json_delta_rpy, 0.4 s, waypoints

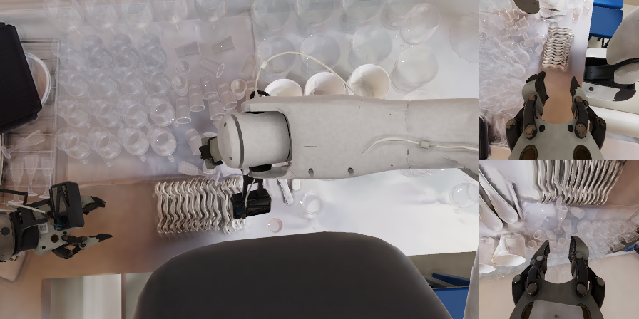R 377 36 121, 14 24 -96, -16 96 21, 39. L 255 249 166, 14 -75 -64, -98 -19 0, 44. Camera 187 12 954, 20 -1 -98, -6 -100 0

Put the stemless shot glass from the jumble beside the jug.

{"right": {"position": {"x": 40.5, "y": 48.9, "z": -54.5}, "rotation": {"roll": -7.8, "pitch": -15.4, "yaw": 18.0}, "grip": 0.31}, "left": {"position": {"x": 0.1, "y": 0.0, "z": 0.0}}}
